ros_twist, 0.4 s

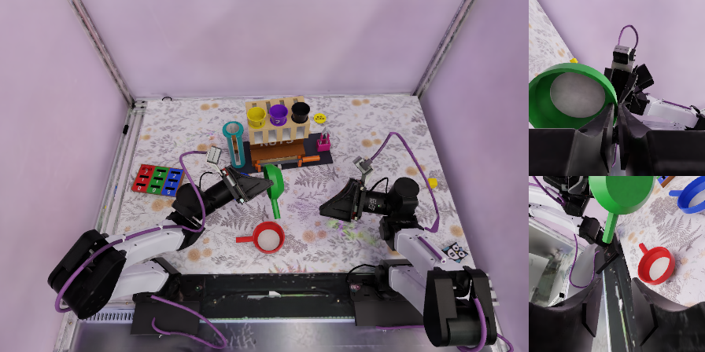R 170 -128 198, 19 98 -1, 65 -13 -75, 35. L 215 23 263, 50 -85 19, -50 -10 86, 4. Camera -180 15 967, 50 2 -86, 0 -100 -2

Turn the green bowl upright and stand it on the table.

right_twist: {linear: {x: 0.099, y: -0.060, z: -0.036}, angular: {x: -0.30, y: -0.30, z: -0.12}}
right_gripper: {position: 0.034}
left_twist: {linear: {x: 0.009, y: -0.037, z: -0.047}, angular: {x: 0.41, y: -0.03, z: -0.10}}
left_gripper: {position: 0.000}
